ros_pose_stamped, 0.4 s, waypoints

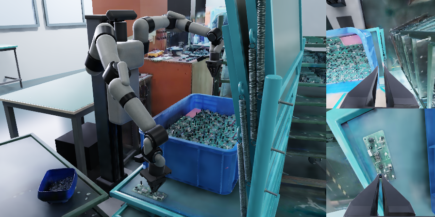R 408 -309 36, -17 5 -98, 25 97 1, 5. L 278 460 313, 1 4 -100, 6 100 4, 14. Camera 916 -975 666, -54 77 -34, 82 57 0
right_pose: {position: {x: 0.4080, y: -0.3089, z: 0.0361}, orientation: {x: -0.123, y: -0.988, z: -0.017, w: 0.086}}
right_gripper: {position: 0.0052}
left_pose: {position: {x: 0.2782, y: 0.4603, z: 0.3126}, orientation: {x: 0.029, y: 0.999, z: 0.018, w: 0.007}}
left_gripper: {position: 0.0137}

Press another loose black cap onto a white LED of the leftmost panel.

right_pose: {position: {x: 0.4089, y: -0.3101, z: 0.0304}, orientation: {x: -0.123, y: -0.989, z: -0.017, w: 0.085}}
right_gripper: {position: 0.0003}
left_pose: {position: {x: 0.2777, y: 0.4613, z: 0.3123}, orientation: {x: 0.031, y: 0.999, z: 0.017, w: 0.006}}
left_gripper: {position: 0.0136}
